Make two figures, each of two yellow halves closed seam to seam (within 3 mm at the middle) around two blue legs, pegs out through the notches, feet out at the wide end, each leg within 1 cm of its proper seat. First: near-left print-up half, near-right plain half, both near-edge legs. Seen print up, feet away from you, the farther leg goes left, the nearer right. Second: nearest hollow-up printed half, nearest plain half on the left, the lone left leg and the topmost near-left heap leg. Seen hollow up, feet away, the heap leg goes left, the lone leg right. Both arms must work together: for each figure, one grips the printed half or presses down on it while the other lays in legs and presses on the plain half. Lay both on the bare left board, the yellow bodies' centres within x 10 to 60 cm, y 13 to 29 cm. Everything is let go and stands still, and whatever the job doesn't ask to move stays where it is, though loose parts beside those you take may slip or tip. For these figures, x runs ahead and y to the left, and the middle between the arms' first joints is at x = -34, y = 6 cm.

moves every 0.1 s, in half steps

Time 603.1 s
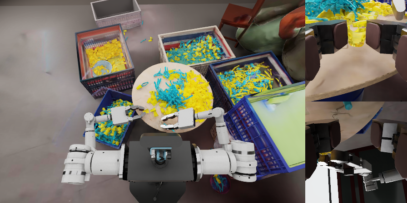C563 R520827369418557503487486402054e627803297 L481827397595518527528500404028e394805288

R529494484511482479500 L573504423500504497500
R533500483507478483500 L573506423
R542506484507480483500 L572506424500502500500
R543508482509482483500 L573504423500504500500
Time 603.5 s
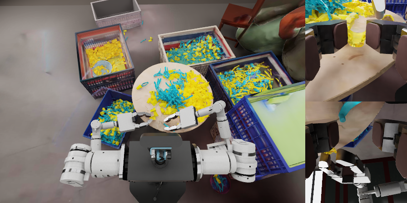C563 R529827365428569495501494400059e631799308 L498828379595517525525501403028e406806273

R535512485511488485500 L566506433
R525514489511494488500 L557508441
R513518494506498495500 L536514462
R504520496 L518518484e511498482
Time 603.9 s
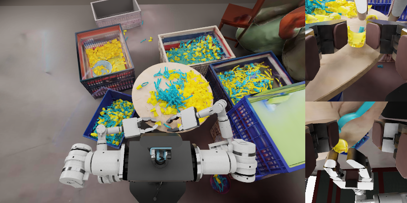C563 R533830363433574496506500400059e634798309 L508831370596516524524500403028e417805265

R501512499 L507518496e465502488
R501504499 L502522490
L500516497
L500514500e474502504
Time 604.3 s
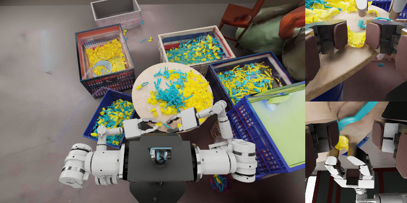C563 R533831363433574496506500400059e634798308 L508834369596517524525501403028e413805263

L500508500e474502504
L499504496
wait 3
R500502500
R501502501
